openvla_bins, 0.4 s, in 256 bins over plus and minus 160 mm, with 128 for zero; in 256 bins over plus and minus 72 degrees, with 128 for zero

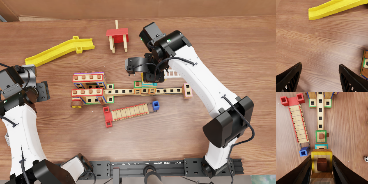R 33 -59 746, -27 29 92, -4 -96 29, 31. L -400 -10 752, -30 -18 94, 95 -16 27, 65. Camera 872, -1 -34 -94

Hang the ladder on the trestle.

127 130 136 125 129 127 0 128 128 128 128 128 128 185
